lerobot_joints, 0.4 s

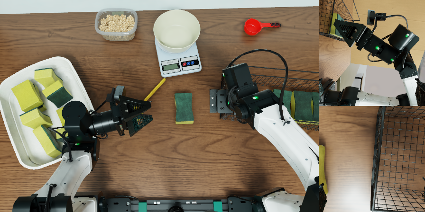R joints 20 83 55 -36 8 17, 324 -161 127, 44 1 -90, 1 -100 -1, 90. L joints 0 72 20 46 76 -88, 253 85 224, 25 -97 -4, 9 -2 100, 82. Camera 17 26 915, 34 3 -94, -1 -100 -4
{"right_j1.pos": 20.3, "right_j2.pos": 83.4, "right_j3.pos": 54.8, "right_j4.pos": -36.5, "right_j5.pos": 7.6, "right_j6.pos": 16.6, "right_grip.pos": 97, "left_j1.pos": -0.2, "left_j2.pos": 71.9, "left_j3.pos": 19.9, "left_j4.pos": 45.6, "left_j5.pos": 75.9, "left_j6.pos": -88.1, "left_grip.pos": 89}

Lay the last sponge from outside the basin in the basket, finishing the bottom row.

{"right_j1.pos": 39.4, "right_j2.pos": 98.5, "right_j3.pos": 66.6, "right_j4.pos": -42.8, "right_j5.pos": 12.6, "right_j6.pos": 36.9, "right_grip.pos": 98, "left_j1.pos": -0.2, "left_j2.pos": 71.9, "left_j3.pos": 19.9, "left_j4.pos": 45.6, "left_j5.pos": 75.9, "left_j6.pos": -88.1, "left_grip.pos": 89}
